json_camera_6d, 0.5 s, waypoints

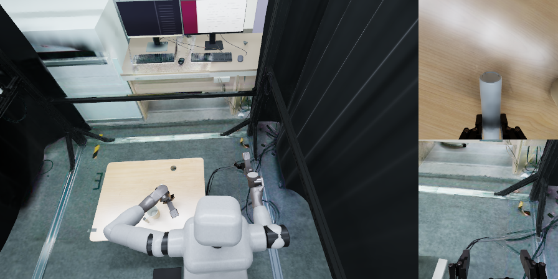R 233 167 1512, -17 -33 93, 98 -15 13, 70. L -284 437 1464, -4 46 89, -86 43 -26, 23. Camera 1499, -1 -56 -83
{"right": {"position": [0.233, 0.167, 1.512], "rotation": [-0.097, -0.932, -0.348, 0.981, -0.149, 0.127], "gripper": 0.070}, "left": {"position": [-0.284, 0.437, 1.464], "rotation": [0.500, 0.778, -0.380, -0.865, 0.429, -0.260], "gripper": 0.023}}

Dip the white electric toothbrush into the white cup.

{"right": {"position": [0.233, 0.167, 1.512], "rotation": [-0.097, -0.932, -0.348, 0.981, -0.149, 0.127], "gripper": 0.070}, "left": {"position": [-0.285, 0.447, 1.482], "rotation": [0.495, 0.782, -0.378, -0.868, 0.423, -0.260], "gripper": 0.000}}
